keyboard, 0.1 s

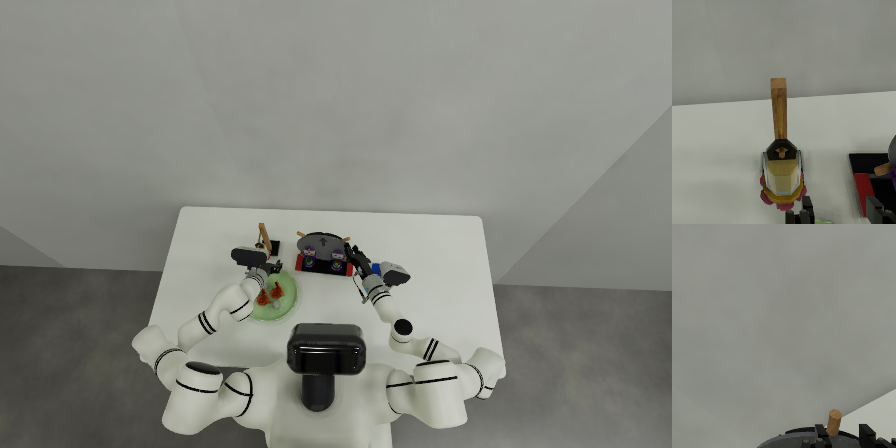R 39 1102 525, -38 25 89, 71 69 10, 30. L -226 1169 508, 9 74 67, 99 1 -13, 47. Camera 1330, -1 87 49, 100 1 0

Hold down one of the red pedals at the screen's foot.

R> x1 L> d14 f18 w5 i1 e1
